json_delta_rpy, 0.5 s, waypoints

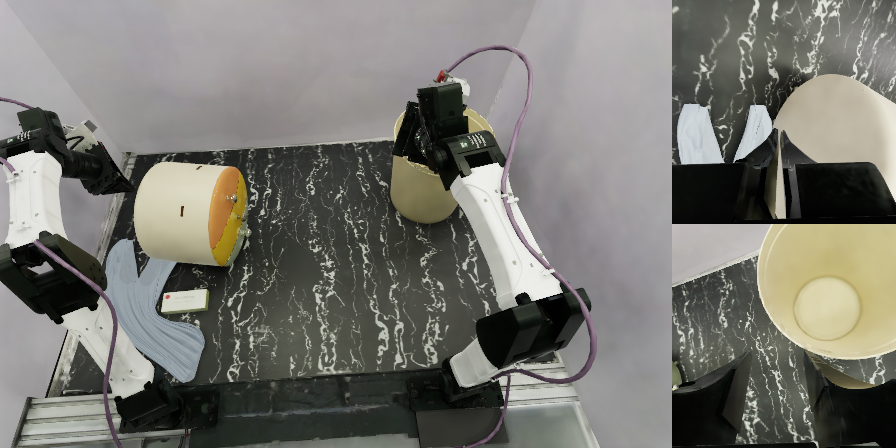R 431 -241 313, 81 -7 -58, -23 -95 -20, 54. L 477 419 182, 52 -18 -84, 28 -89 37, 4. Camera -85 -47 869, 52 -3 -85, -6 -100 -1

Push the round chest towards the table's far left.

{"right": {"position": {"x": 0.7, "y": 69.7, "z": -15.3}, "rotation": {"roll": 4.3, "pitch": -3.5, "yaw": 8.8}, "grip": 0.60}, "left": {"position": {"x": -4.3, "y": -24.5, "z": -32.7}, "rotation": {"roll": -12.3, "pitch": 8.4, "yaw": 2.6}, "grip": 0.00}}
